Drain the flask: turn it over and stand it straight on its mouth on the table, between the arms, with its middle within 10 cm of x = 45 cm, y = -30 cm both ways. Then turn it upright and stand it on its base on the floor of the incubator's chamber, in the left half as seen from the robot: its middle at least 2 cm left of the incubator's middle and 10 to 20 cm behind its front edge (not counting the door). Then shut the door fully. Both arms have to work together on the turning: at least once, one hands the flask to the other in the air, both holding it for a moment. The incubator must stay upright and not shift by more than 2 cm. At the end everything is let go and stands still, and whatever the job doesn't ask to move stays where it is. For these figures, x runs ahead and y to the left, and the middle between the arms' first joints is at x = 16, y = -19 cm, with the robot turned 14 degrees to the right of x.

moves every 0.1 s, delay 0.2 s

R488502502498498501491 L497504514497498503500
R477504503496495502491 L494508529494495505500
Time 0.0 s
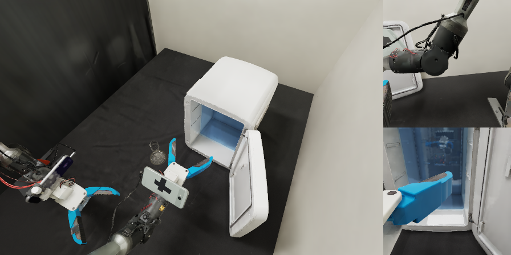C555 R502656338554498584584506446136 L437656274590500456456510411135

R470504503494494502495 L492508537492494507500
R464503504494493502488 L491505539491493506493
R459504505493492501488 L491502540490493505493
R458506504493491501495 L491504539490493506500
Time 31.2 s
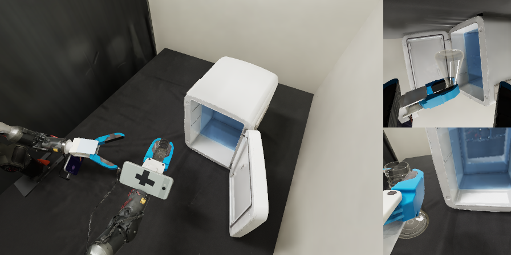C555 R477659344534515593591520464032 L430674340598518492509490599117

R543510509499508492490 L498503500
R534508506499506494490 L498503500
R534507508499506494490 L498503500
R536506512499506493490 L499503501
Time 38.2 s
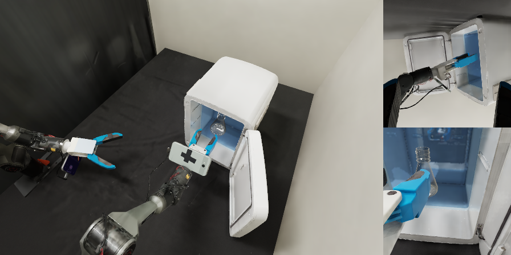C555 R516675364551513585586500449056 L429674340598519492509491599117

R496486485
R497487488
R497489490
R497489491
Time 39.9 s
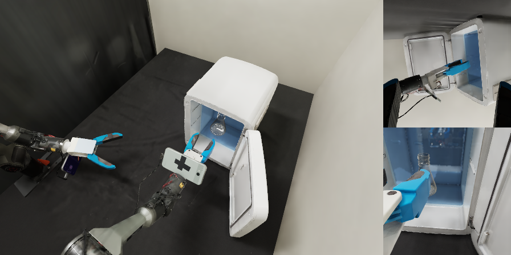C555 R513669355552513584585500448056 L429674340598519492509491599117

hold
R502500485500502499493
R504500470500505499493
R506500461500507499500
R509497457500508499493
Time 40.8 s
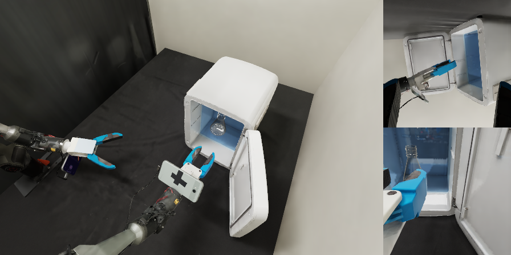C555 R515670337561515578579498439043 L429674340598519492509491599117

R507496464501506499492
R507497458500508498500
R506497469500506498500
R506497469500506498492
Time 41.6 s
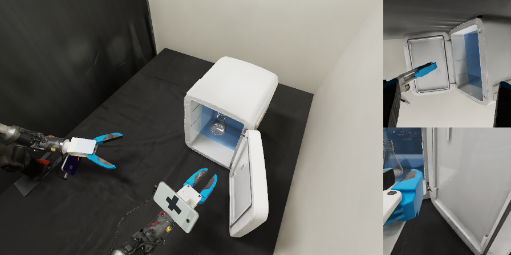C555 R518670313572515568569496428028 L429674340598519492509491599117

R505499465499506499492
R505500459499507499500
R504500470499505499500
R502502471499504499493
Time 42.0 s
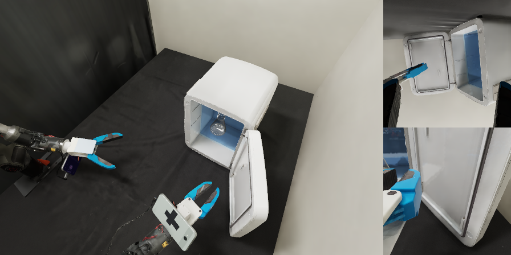C555 R521669300578514561563496422020 L429674340598519492509491599117

R503503467498505500493
R503503461498506500500
R502504472499504501500
R501504472499504501494
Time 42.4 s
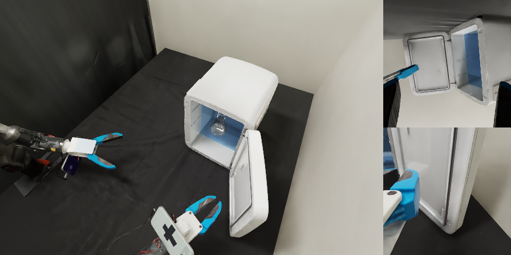C555 R522669288582514555557493418014 L429674340598519492509491599117

R502504468499505501494
R503504461499506500500
R502505473499504501500
R507504476498503500495
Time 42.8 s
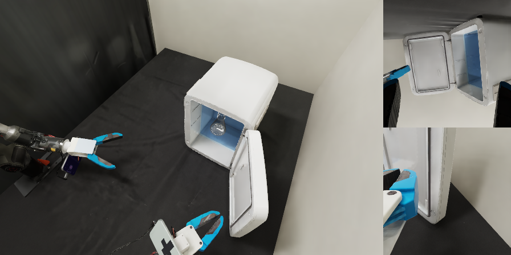C555 R524669276586514549550492414006 L429674340598519492509491599117

R515502474497503500495
R521502469497504499500
R529500477496502498500
R536499485496500498500
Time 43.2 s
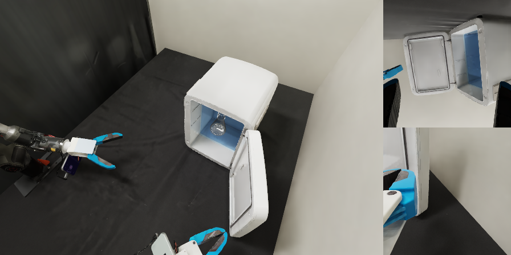C555 R528670265589516543545489411000 L429674340598519492509491599117

R541499489495499497500
R543499491495498497500
R543501492494498497500
R543501492494498497500
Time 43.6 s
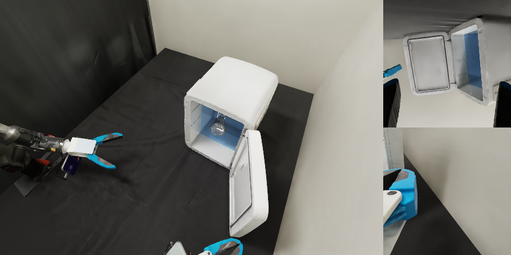C555 R540670260590515541543484411000 L429674340598519492509491599117

R543502500493496497500
R544502506493493497500
R537503509494492497500
R535504515493490497500
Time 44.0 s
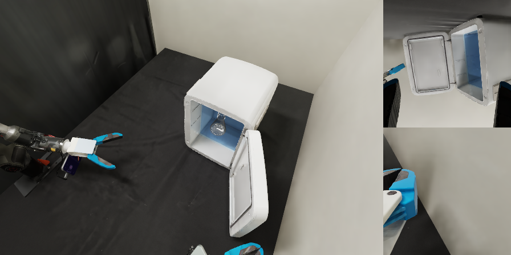C555 R555669258589515542545476414000 L429674340598519492509491599117

R534505521493487497500
R527504520495489497500
R504505521498492499500
R484505521500495501500
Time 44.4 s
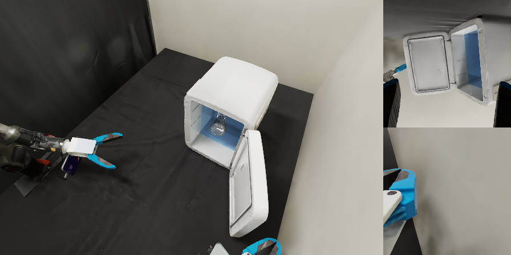C555 R567670263585515551553466422000 L429674340598519492509491599117

R470504521501496502500
R462501520502497501500
R459499515503497501500
R458498512504497501500
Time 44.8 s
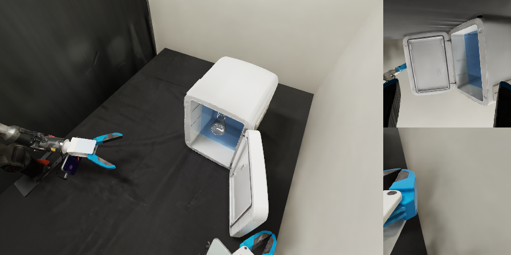C555 R559672268583517554556468424000 L429674340598519492509491599117

R467497512503497501500
R466497516503496500500
R462497519504495501500
R462497520504494501500
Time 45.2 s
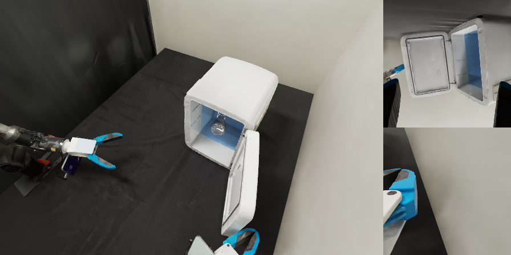C555 R548671269582517554557470423000 L429674340598519492509491599117

R460497523505493501500
R458496526505492501500
R456496528505491502500
R456496529505491502500
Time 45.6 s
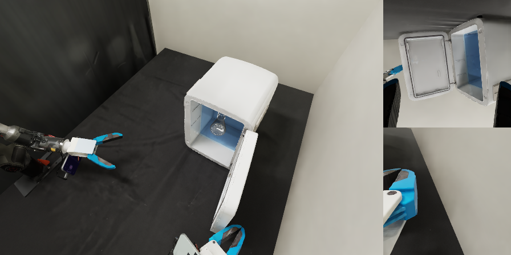C555 R536671273580516557559473424000 L429674340598519492509491599117

R457498529504490503500
R458500528504490503500
R460501529504490503500
R460502530503490504500
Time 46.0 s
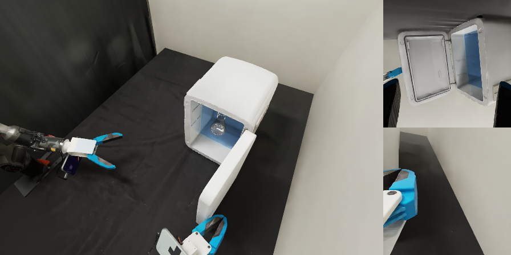C555 R523670281575515564566477428000 L429674340598519492509491599117

R461502530503490504500
R464502530504491505500
R466503531504492505500
R468503530503492505500
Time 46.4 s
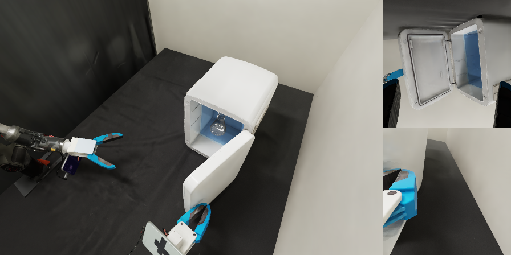C555 R512669289568515572573480435000 L429674340598519492509491599117

R470502531503492504500
R472502532502492504500
R474502533502492504500
R477503535502493504500
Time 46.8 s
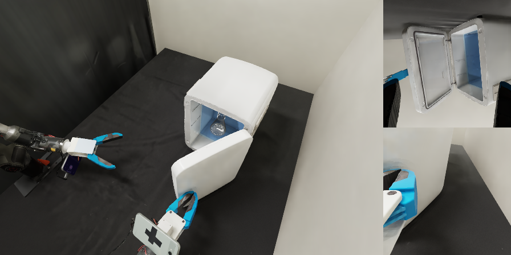C555 R500669301559515580581487443000 L429674340598519492509491599117

R480502538502493504500
R483502538502494504500
R486502540501495504500
R487502543501496504500
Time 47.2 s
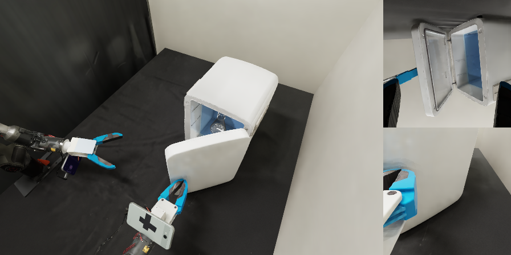C555 R492670313551515585586491450000 L429674340598519492509491599117

R489503543501496504500
R492503544502497504500
R495502545502498504500
R496501545502499503500
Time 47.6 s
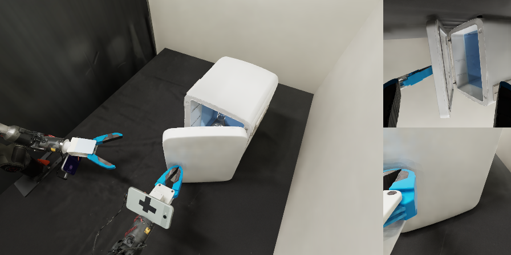C555 R487670326547516587588496453000 L429674340598519492509491599117

R500500545502500503500
R502500545502500504500
R504501542502500504500
R503503530
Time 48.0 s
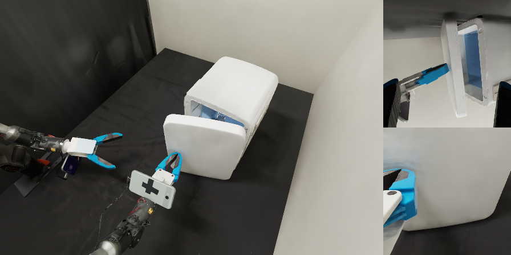C555 R487670340545516588589500454000 L429674340598519492509491599117

R503504525501501502500
R504504523
R504504523
R503504520500500502500
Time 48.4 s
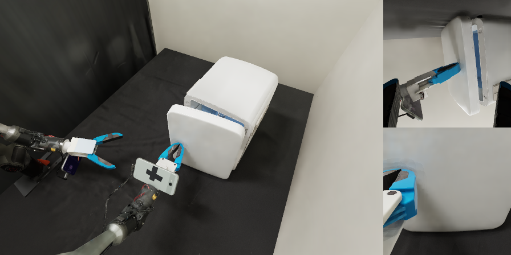C555 R488670349546515588588504453000 L429674340598519492509491599117

R503504517
R502504515
R501504514
R501504513500500501500
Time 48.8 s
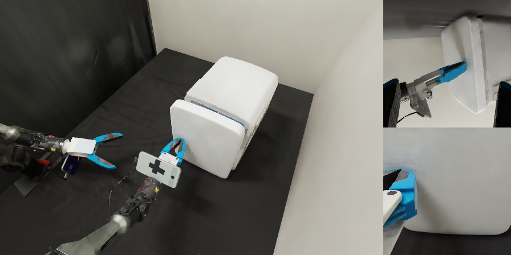C555 R490670354546516587588504453000 L429674340598519492509491599117

R501505513
R501505512
R500505509
R500505508
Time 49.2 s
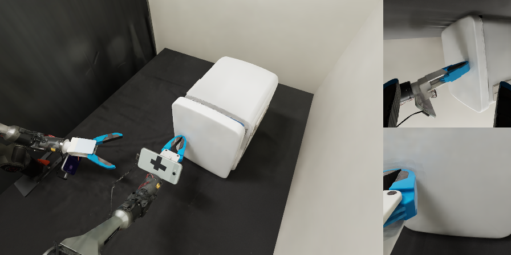C555 R490670356546515587588505452000 L429674340598519492509491599117

R500504508
R500505508
R500505508
R500504508
R500505508
R500505508
R500505508
R500504508
R500504508
R500505508
R500505508
R494500497500500501517
R489496488500500501517
R488494481499500500511
R486484473499500500540
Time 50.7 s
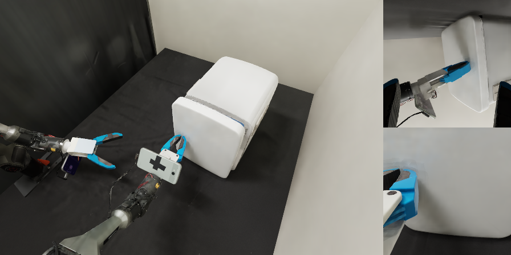C555 R488670355546516587588506453016 L429674340598519492509491599117

R482476469500500500540
R486482478500500500528
R492492490500500500508
R497502498
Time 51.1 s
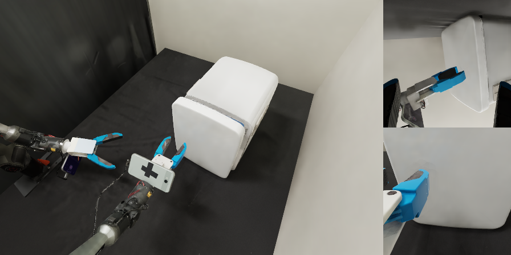C555 R484662346547515587587506452058 L429674340598519492509491599117

R497505500
R497504501
R498503501
R499502501
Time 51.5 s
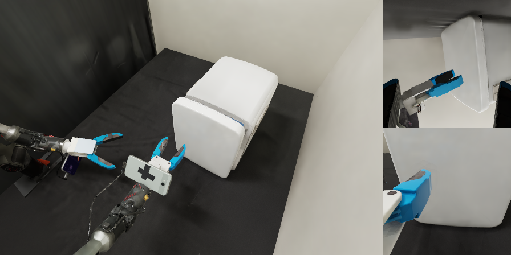C555 R484662345547515587587506452060 L429674340598519492509491599117

R499502501
hold
hold
hold
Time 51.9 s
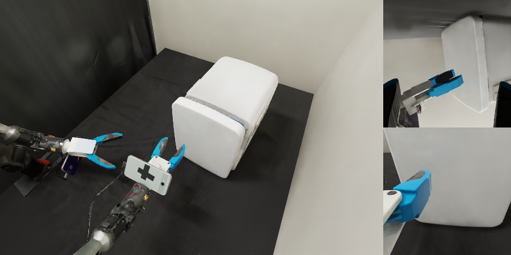C555 R483662345547515587587506452060 L429674340598519492509491599117

hold
hold
hold
hold
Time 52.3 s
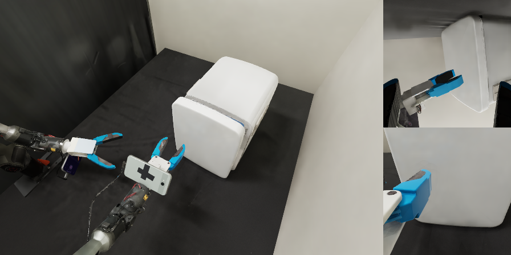C555 R483662345547515587587506452060 L429674340598519492509491599117

hold
hold
hold
hold
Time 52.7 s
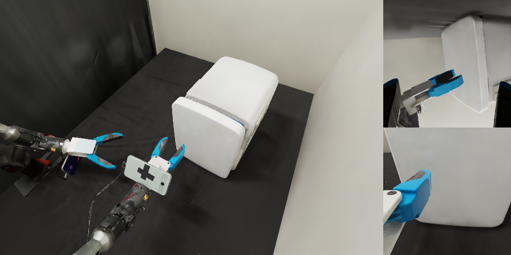C555 R483662345547515587587506452060 L429674340598519492509491599117

done
